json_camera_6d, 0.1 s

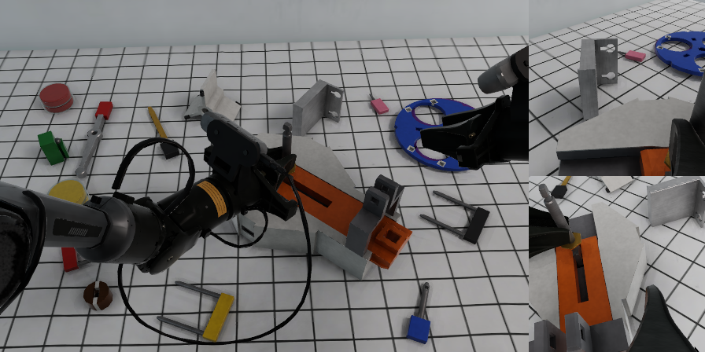R 206 -52 556, -63 -8 77, 73 -39 55, 41. L 27 -24 637, 66 -40 63, 73 52 -43, 12. Camera 581, -2 -63 -77
{"right": {"position": [0.206, -0.052, 0.556], "rotation": [-0.260, -0.916, -0.307, 0.733, -0.394, 0.555], "gripper": 0.041}, "left": {"position": [0.027, -0.024, 0.637], "rotation": [0.157, -0.753, -0.639, 0.734, 0.522, -0.434], "gripper": 0.012}}

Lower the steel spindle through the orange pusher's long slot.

{"right": {"position": [0.206, -0.052, 0.556], "rotation": [-0.261, -0.915, -0.306, 0.732, -0.395, 0.555], "gripper": 0.041}, "left": {"position": [0.026, -0.020, 0.642], "rotation": [0.160, -0.757, -0.634, 0.736, 0.519, -0.435], "gripper": 0.005}}
